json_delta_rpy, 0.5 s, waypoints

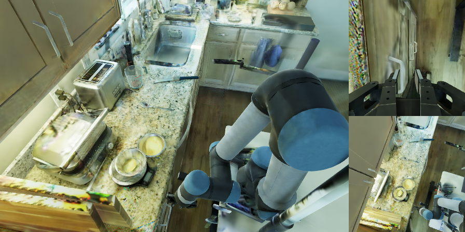R 316 173 -35, 22 0 -98, -98 0 -22, 25. Camera 267 448 873, 15 -64 -75, -97 -23 0

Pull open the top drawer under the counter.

{"arm": {"position": {"x": 10.6, "y": 21.6, "z": -36.8}, "rotation": {"roll": 0.2, "pitch": -11.7, "yaw": 0.0}}}
